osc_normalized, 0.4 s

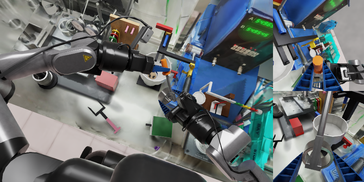R 370 -60 176, 47 69 -55, 84 -53 5, 68. L 425 -4 299, 32 -87 -38, -37 -48 80, 18. Camera 159 44 882, 26 3 -96, 33 -94 6

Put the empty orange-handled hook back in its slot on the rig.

[0.000, 0.000, 0.000, 0.000, 0.000, 0.000, 0.01, 0.018, 0.043, 0.093, 0.068, -0.197, -0.164, 1.00]
